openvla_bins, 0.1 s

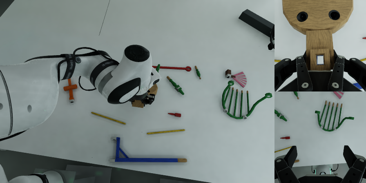R 475 -133 481, 0 48 88, 98 19 -11, 87. L 6 55 703, 2 46 89, 98 17 -12, 54. Camera 756, 1 -45 -89

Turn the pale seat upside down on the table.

128 128 128 128 128 128 254 127 134 133 128 128 128 38
